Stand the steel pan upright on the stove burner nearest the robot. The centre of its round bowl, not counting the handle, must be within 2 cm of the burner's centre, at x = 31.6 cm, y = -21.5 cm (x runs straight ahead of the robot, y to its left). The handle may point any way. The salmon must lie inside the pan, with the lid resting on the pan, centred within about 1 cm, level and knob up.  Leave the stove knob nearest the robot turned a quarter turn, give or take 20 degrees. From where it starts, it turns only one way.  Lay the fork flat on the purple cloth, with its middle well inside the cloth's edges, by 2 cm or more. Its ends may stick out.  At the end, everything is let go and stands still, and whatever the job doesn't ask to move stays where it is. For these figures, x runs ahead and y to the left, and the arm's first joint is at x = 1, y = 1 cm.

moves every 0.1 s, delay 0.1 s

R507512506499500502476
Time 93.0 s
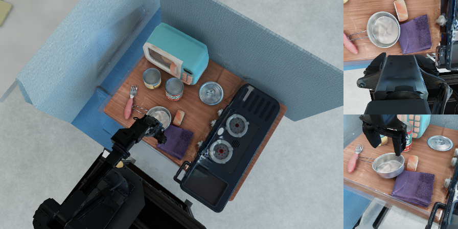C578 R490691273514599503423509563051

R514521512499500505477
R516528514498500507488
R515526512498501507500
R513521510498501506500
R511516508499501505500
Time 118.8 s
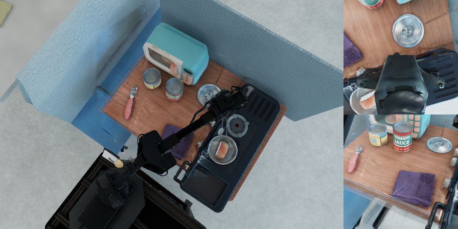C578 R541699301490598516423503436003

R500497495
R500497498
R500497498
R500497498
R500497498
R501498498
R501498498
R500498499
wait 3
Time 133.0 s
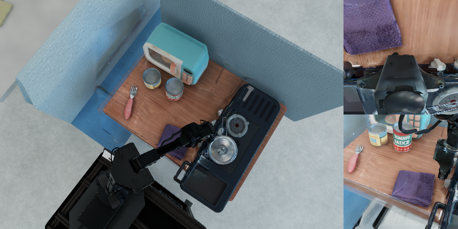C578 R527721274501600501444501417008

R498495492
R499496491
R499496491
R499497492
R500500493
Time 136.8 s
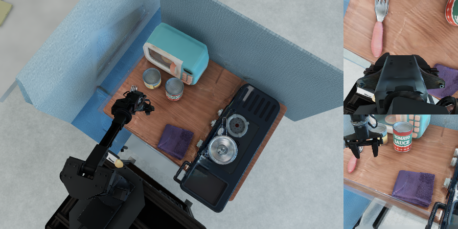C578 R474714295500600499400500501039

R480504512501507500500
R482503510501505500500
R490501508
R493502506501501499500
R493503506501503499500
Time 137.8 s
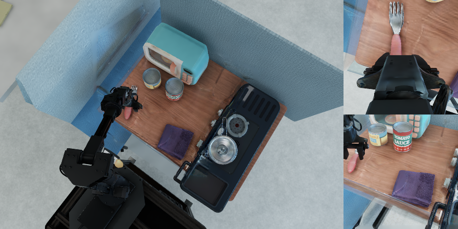C578 R463719300500600499402501519039

R495501504
R498500503
R499498503
R500498502
R500498502
R500498502
R500498502
R500498502
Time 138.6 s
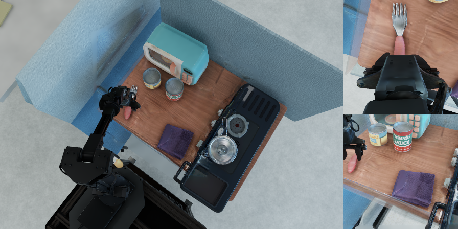C578 R462720300501600499402501520039

R500498502
hold
hold
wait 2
R499505500500501501500
R499510500
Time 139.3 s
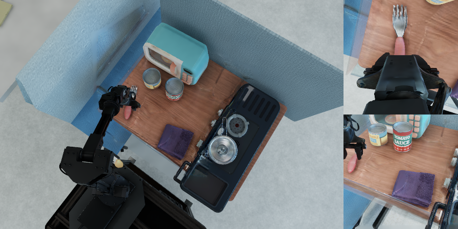C578 R462719301501600500402501519039

R499511500499502501500
R499508498
R499507499
R499508500
R499510499
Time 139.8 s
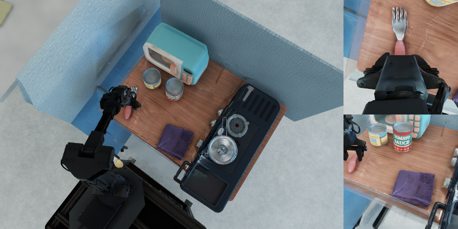C578 R462723302501600500402501520039

R499510498
R499507497
R499504497
R499503498
R498503498
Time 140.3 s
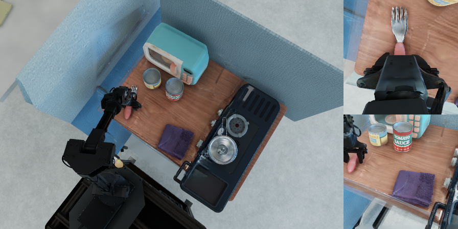C578 R462725302501600500402501520039

R499502498
R499502498
R499502499
hold
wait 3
R500500500500500500473
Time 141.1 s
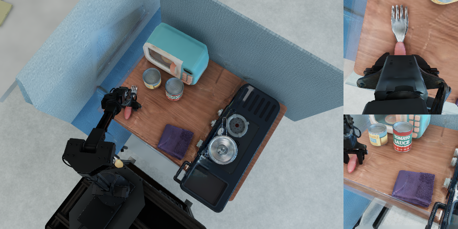C578 R462725301501600500402501521039

R500500500500500500473
R500500500500500500485
R500500500500500500488
R500500500500500500488
R500500500500500500488
R503486500
R505473499
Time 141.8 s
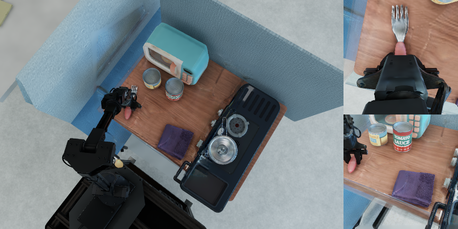C578 R462725301501600499402501521024

R514472490
R522474485
R525481483
R526487480500501500490
R528489477
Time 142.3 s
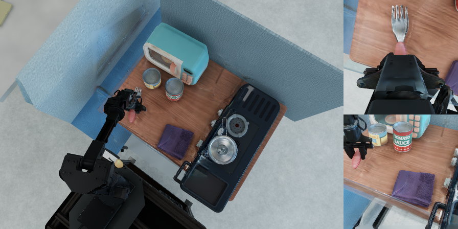C578 R469716295501600500402501518024

R532489474
R521492484
R520495483
R525495478500499500490
R532494474
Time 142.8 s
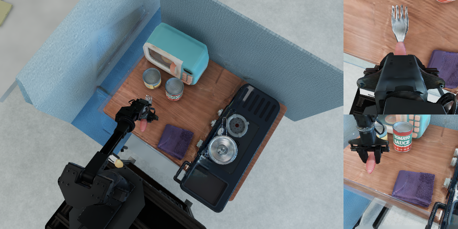C578 R481714286501600499401501516024

R521495483500503500490
R520498483
R525500478
R531501474500502499490
R521500483
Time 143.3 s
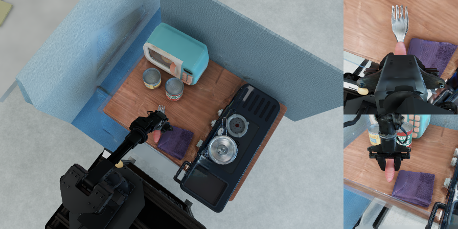C578 R492713278500600499401501516024

R521501483
R525503481
R527503480
R521503484
R515506489
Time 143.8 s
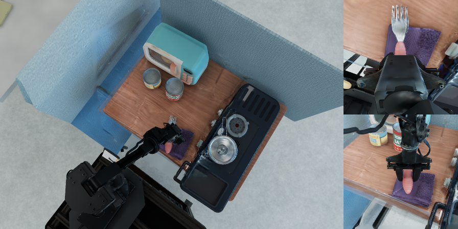C578 R501715269500600498401500517024

R510509492
R507509493
R505507494
R503507496500500500490
R501507498
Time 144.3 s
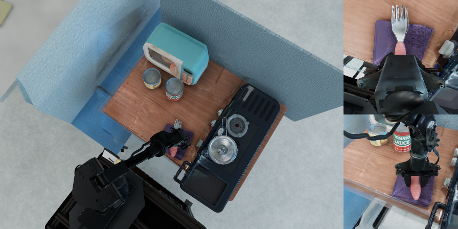C578 R505719267501600499402501517024

R500507499500499500490
R500507499
R500506500
R500503500
hold
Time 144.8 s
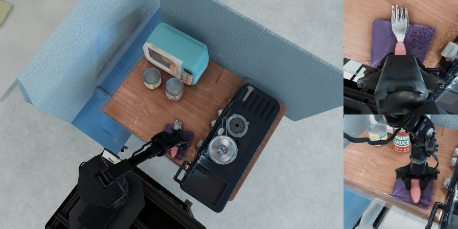C578 R505722267501600499401501517024

hold
hold
R501499499500500500516
R500499499500500500516
R502487498500501500511
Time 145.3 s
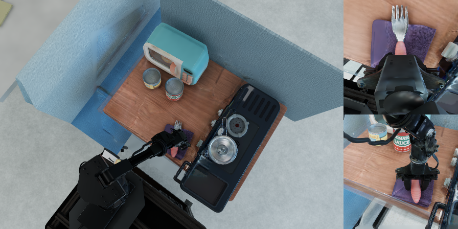C578 R505722267501600499401501517033

R504475497
R494463503
R488453510
R476454517501499497500
R466458523501497497500
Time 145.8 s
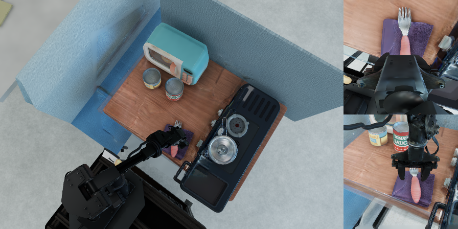C578 R500707269499600499402499520039

R467467521500496498500
R472474518501497498500
R484485509
R495493502
R499496499
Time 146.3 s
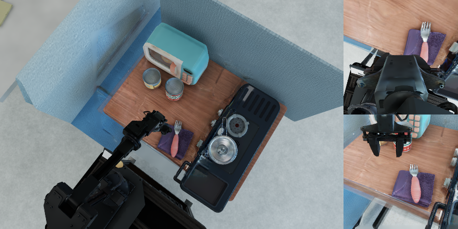C578 R489698276500600501401500517039

R500496499
R500496498
R500496498
R500497499
hold
hold
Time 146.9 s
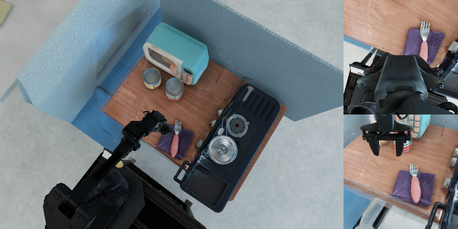C578 R489697276501600500401501517039

hold
hold
hold
hold
hold
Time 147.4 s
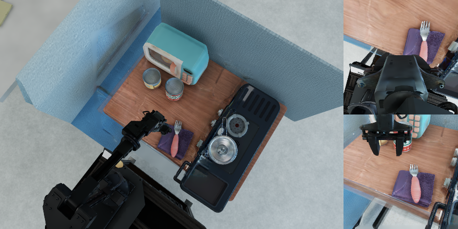C578 R489697276501600500401501517039

hold
hold
hold
hold
hold
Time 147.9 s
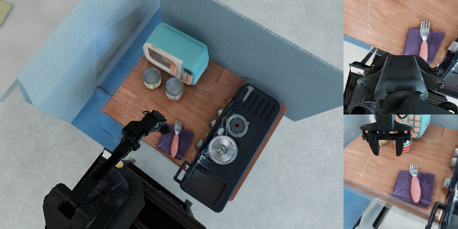C578 R489697276501600500401501517039

hold
hold
hold
hold
hold
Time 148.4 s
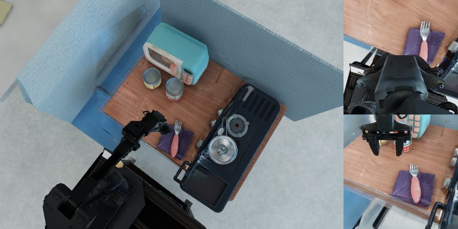C578 R489697276501600500401501517039

done
